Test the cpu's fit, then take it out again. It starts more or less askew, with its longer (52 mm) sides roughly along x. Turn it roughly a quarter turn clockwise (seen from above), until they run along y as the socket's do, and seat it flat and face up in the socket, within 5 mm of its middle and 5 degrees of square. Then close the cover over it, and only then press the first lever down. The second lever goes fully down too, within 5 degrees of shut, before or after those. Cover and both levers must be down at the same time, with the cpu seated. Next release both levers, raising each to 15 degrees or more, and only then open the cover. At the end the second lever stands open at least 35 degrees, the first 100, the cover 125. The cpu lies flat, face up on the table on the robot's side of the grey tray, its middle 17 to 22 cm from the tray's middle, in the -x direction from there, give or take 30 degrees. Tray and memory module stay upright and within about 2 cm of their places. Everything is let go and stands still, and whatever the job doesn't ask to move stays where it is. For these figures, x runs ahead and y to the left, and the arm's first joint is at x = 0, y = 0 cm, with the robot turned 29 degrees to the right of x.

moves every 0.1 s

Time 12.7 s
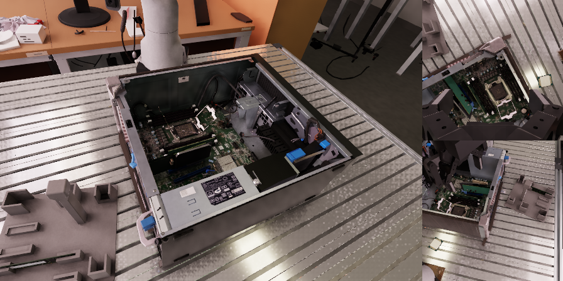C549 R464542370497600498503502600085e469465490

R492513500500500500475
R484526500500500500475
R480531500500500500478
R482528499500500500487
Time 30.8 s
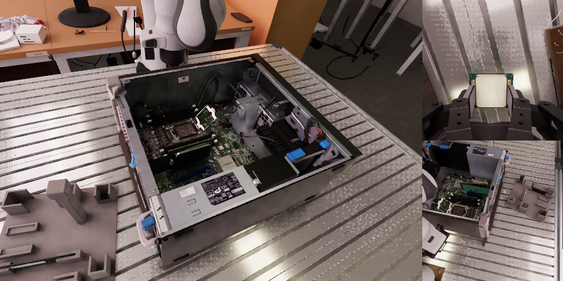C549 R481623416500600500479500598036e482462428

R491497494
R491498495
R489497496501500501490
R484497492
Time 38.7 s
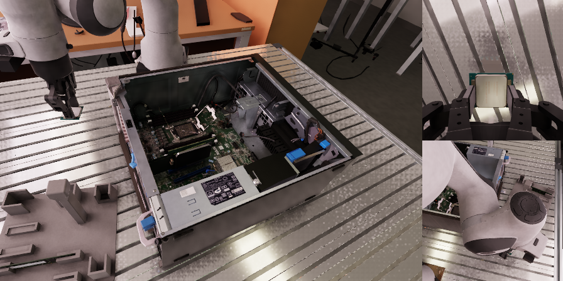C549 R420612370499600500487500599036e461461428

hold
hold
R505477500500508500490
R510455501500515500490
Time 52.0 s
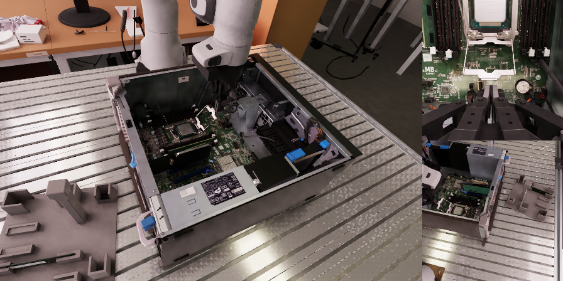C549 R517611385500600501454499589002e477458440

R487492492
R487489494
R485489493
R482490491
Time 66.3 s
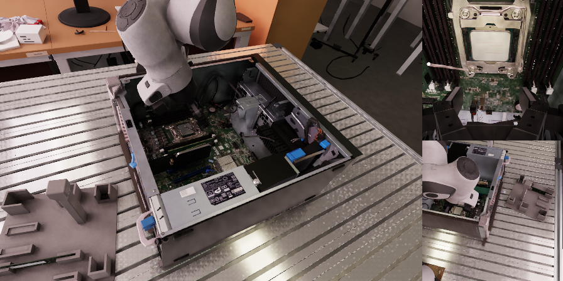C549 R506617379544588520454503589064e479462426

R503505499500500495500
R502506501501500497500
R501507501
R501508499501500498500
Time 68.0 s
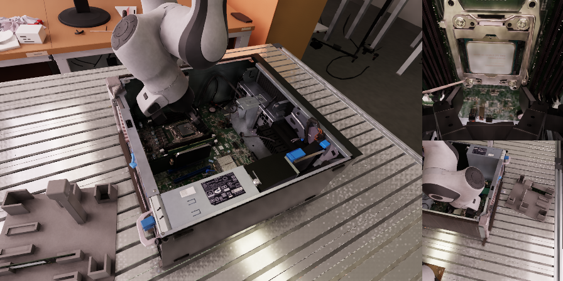C549 R506622379548585521454504589064e482466419

R497502498499500501500
R495502497498501504500
R493502496496501507500
R493501496494500511500
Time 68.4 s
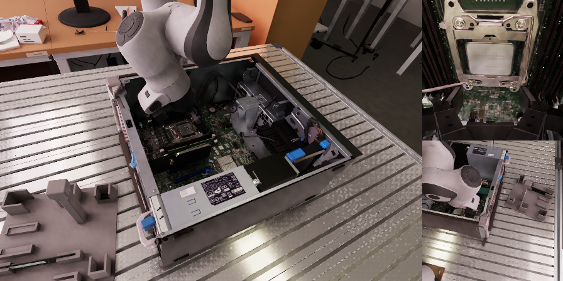C549 R506622379544588519454504589064e483465421

R492500496493501513500
R492497496492501515500
R492496497491501516500
R492494496492500517500
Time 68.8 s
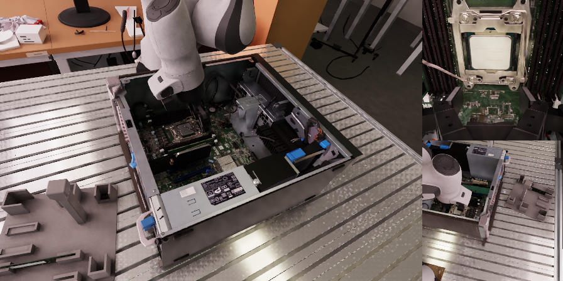C549 R506621379525596509455504589064e484463427

R491493496493500518500
R491490496494501518500
R491488496494500517500
R497493499496500512500
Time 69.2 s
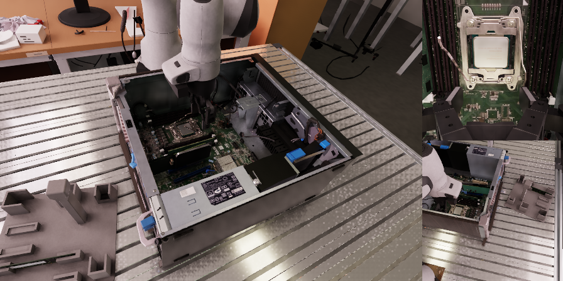C549 R505618378505600502454501589064e482461432

R503497502497500508500e496498504
R505506503498500504500
R504512503
R496507498
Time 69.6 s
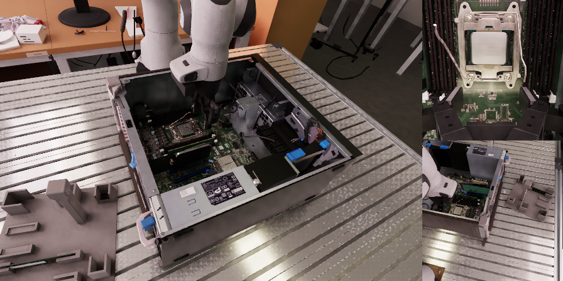C549 R506619379500600500454500589064e484461432

R495498496
R495489497
R493488498
R490486497
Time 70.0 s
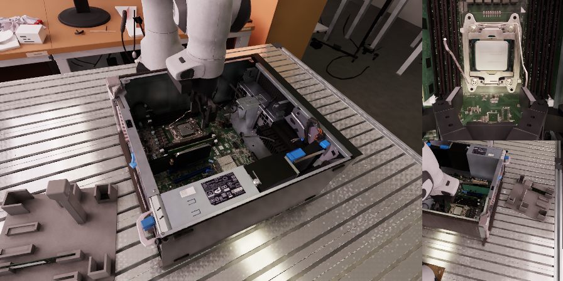C549 R504616377500600500454500589064e479460434

R486484495
R482484493
R480485492
R479486491
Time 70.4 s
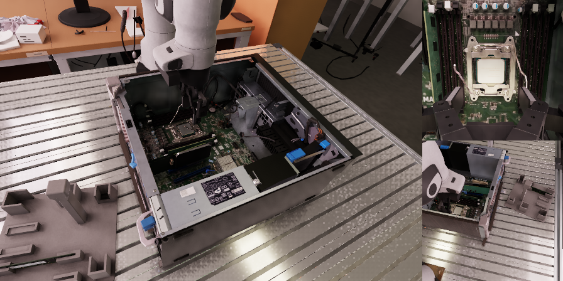C549 R497609374501600500454501589064e467458438

R478486490
R477492489
R478498490
R479503490
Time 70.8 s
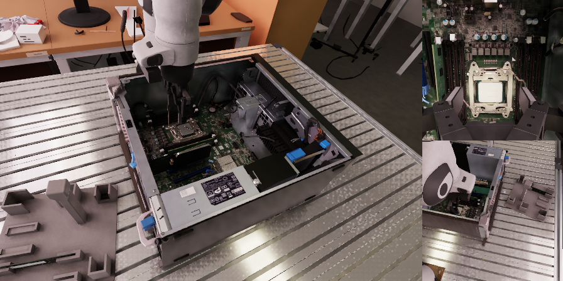C549 R488606370500600500454500589064e461458441

R480503490
R485503492
R489503495
R500502499500507500500
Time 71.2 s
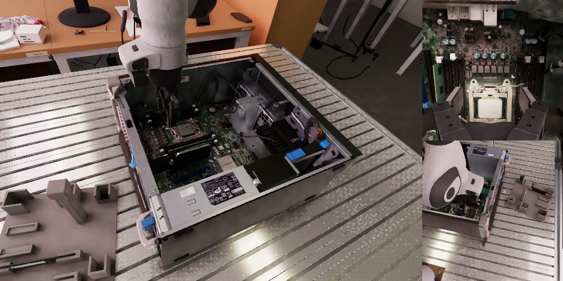C549 R482607367500600500457500590064e462458439

R507501501500513500500
R512504503500510501500
R511509504500507501500
R506514503500503500500
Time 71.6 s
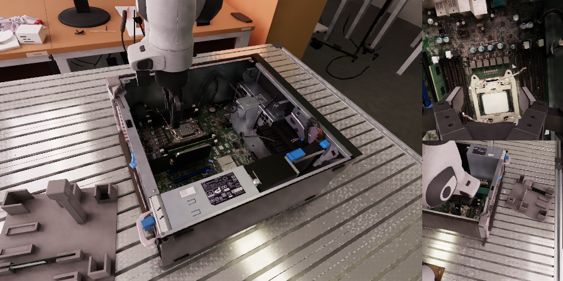C549 R486609368500600500469500595064e465458437

R504514501
R504507501
R505499502
R508493504500499500500
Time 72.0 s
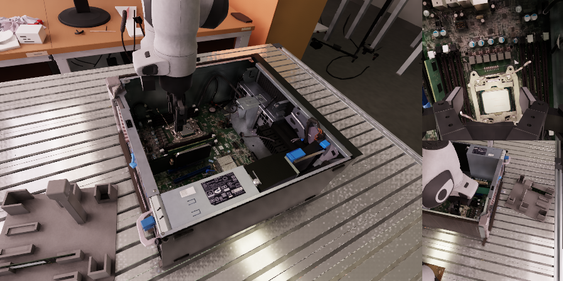C549 R488611369500600500468501595064e469459435

R509491506501497500500
R512488507500491500500
R515485507500485501500
R519487511500491501500
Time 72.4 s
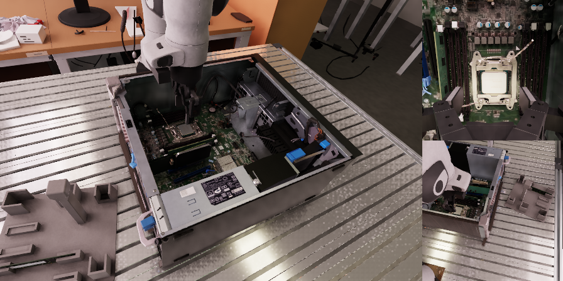C549 R494606372500600500455500589064e463458440

R522491512
R520497511
R517500510
R511501506
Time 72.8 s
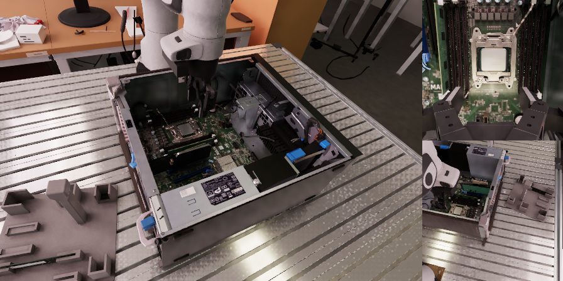C549 R502605375500600500454500589064e462458442

R508502505
R498503500
R491504497
R489504495
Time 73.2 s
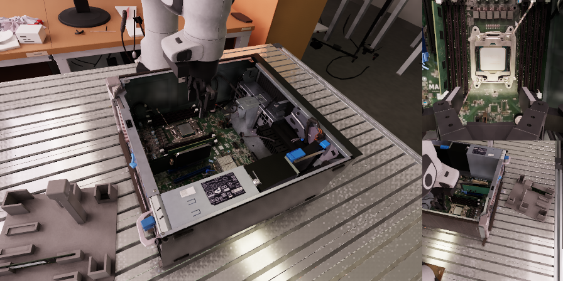C549 R501605376500600500455500589064e463458442

R491503496
R494503497
R493503497
R493503497
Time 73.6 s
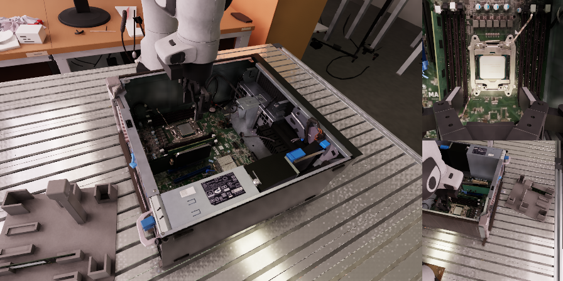C549 R498606374500600500455500589064e463458441

R493503497
R495502498
R498501499
hold
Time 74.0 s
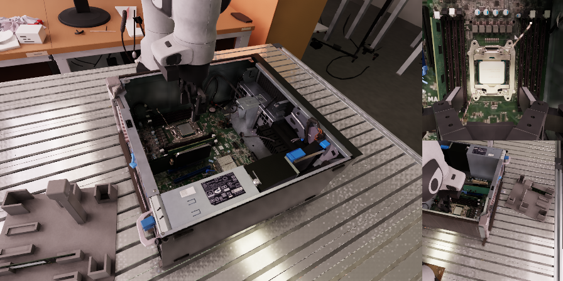C549 R497607374500600500455500589064e465458440

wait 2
R493513496
R487523493
R486526492500499500500
R495519495
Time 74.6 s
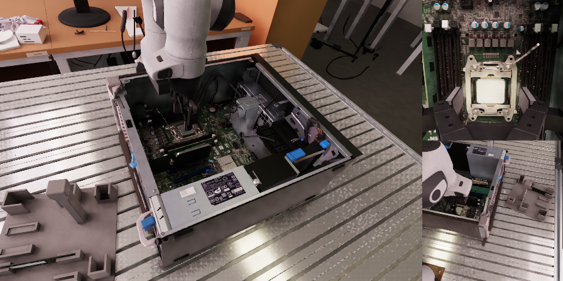C549 R492615372499600500454500589064e475460433

R499514498
R497514498
R497512498
R499508498
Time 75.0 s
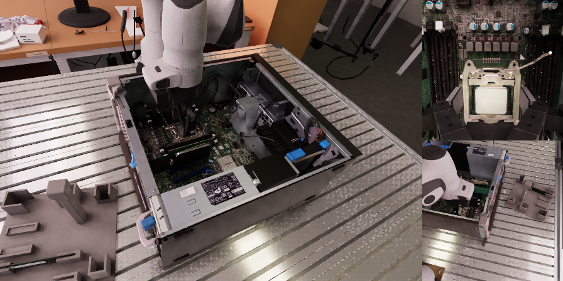C549 R492620371500600500454500589064e484462428

R500504499
R499505500
R499506499
R499508499
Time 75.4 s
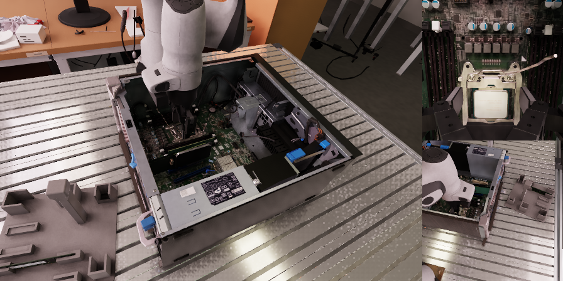C549 R491622371500600500454500589064e486464426

R500508499
R500505500
R500502499
hold
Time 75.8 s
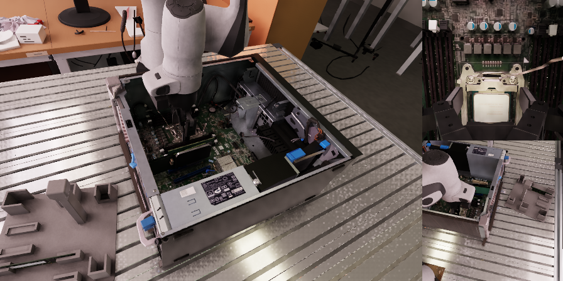C549 R491624371500600500454500589064e488465424

hold
hold
hold
R500500500500500500473
R500500500500500500473
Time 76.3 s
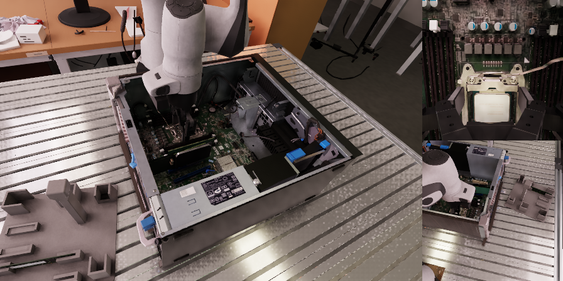C549 R491624371500600500454500589059e488465424

R500500500500500500476
R500500500500500500480
R500500500500500500480
R500500500500500500480
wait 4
R500497500
R501494500
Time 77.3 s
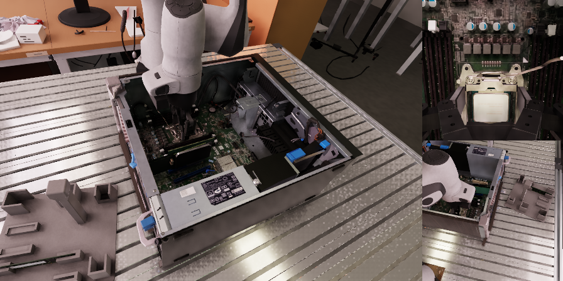C549 R491624371500600500454500589057e487464425

R502488501
R503484501
R506481503
R507482503
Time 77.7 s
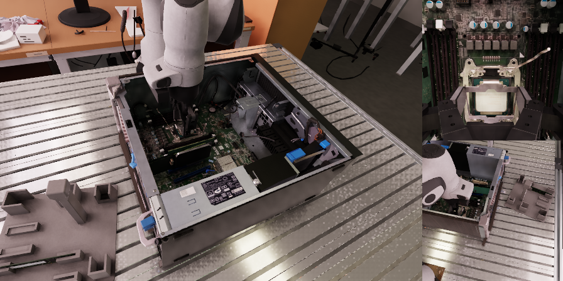C549 R492618372499600500455499589057e482462430

R510483505
R511484506
R513486507
R513489507
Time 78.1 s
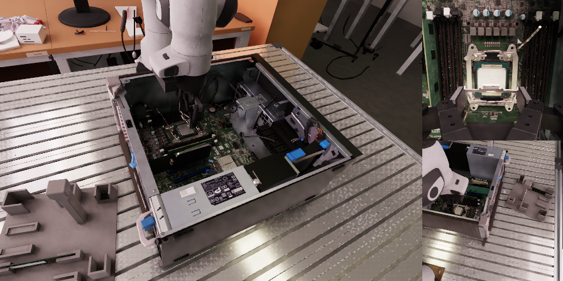C549 R496613373500600500454500589057e472459435

R510493505
R509495505
R509495505
R507496504
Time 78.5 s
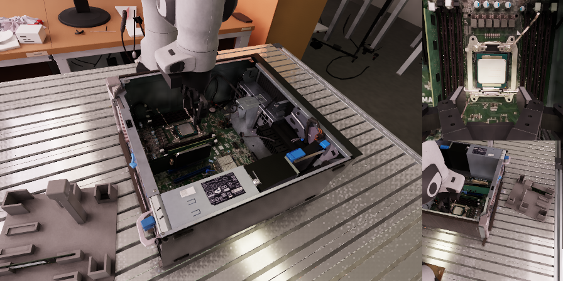C549 R499611375500600500454500589057e469458436

R505498503
R502499502
R502499502
R502499502
R502499502
R502499501
